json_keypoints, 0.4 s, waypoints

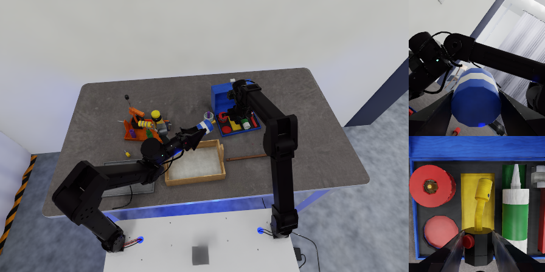R 497 -218 63, 24 4 -97, 16 -99 0, 29. L 305 -37 267, 41 -88 23, -77 -20 60, 45. Camera -127 -16 881, 55 -4 -83, -8 -100 -1
{"right": {"points": [468.5, -222.9, 179.8, 493.0, -193.8, 63.4, 501.0, -242.6, 63.3]}, "left": {"points": [255.9, 68.8, 239.0, 280.0, -43.6, 286.4, 330.6, -30.4, 246.9]}}

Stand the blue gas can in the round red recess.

{"right": {"points": [468.5, -222.8, 179.8, 495.4, -208.3, 63.4, 498.6, -228.0, 63.4]}, "left": {"points": [255.6, 68.3, 239.9, 295.8, -39.8, 274.5, 311.4, -35.9, 262.6]}}
